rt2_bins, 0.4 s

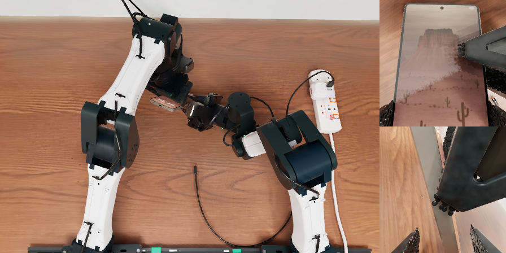R 421 39 70, 49 84 -23, 74 -26 63, 44. L 416 81 108, -15 -17 -97, -49 -85 22, 78. Camera 25 30 904, 36 0 -93, 1 -100 0

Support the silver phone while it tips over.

0 131 128 128 122 119 129 255 129 128 128 128 128 128 89
